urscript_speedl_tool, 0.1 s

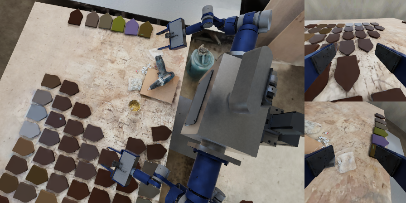R 47 877 568, -78 62 7, -10 -24 97, 86. L -244 884 -128, -86 38 35, 37 0 93, 86. Camera 1001, 0 98 20, 100 0 0

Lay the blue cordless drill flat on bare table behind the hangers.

speedl(in_tool([0.015, -0.061, 0.006, 0.49, -0.31, -0.25]), a=5) # right
rq_move(0) # right
speedl(in_tool([0.000, 0.000, 0.000, 0.00, 0.00, 0.00]), a=5) # left
rq_move(0) # left
